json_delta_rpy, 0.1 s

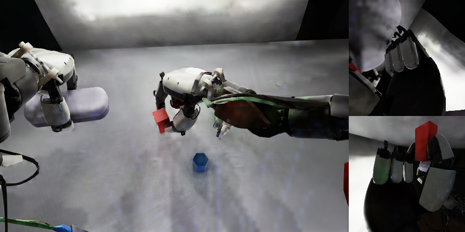R 450 72 54, -20 61 -77, -92 -39 -7, 28, tips 18 95 80, 18 41 86, 22 76 16, 40 75 8, 57 72 -1. L 440 270 119, 3 -37 -93, 99 10 -1, 65, tips 31 -114 76, 33 -21 79, 18 -74 12, 32 -73 -2, 46 -74 -15. Camera 162 31 483, 57 4 -82, -1 -100 -5

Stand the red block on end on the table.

{"right": {"position": {"x": 1.2, "y": -0.2, "z": -1.2}, "rotation": {"roll": 0.9, "pitch": 0.9, "yaw": -0.7}, "grip": 0.00}, "left": {"grip": 0.23}}
